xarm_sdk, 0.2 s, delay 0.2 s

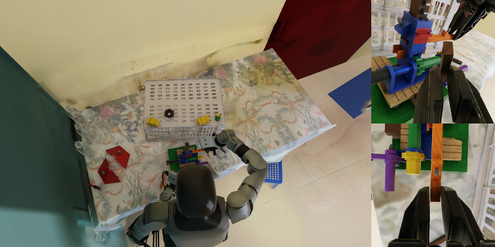R 304 -83 115, -4 49 -87, 99 12 2, 10. L 214 19 116, 80 -59 -8, -55 -78 30, 7. Camera -43 47 1163, 43 -3 -90, -6 -100 0
right.set_servo_cartesian([304.5, -83.0, 115.3, 178.8, -29.2, 97.4])
right.set_gripper_position(100)
left.set_servo_cartesian([214.5, 19.3, 116.0, 105.2, -72.1, 39.1])
left.set_gripper_position(71)

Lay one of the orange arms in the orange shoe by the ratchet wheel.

right.set_servo_cartesian([301.7, -82.9, 113.6, 179.5, -29.5, 96.8])
right.set_gripper_position(0)
left.set_servo_cartesian([214.4, 19.4, 116.0, 105.3, -72.2, 38.9])
left.set_gripper_position(0)
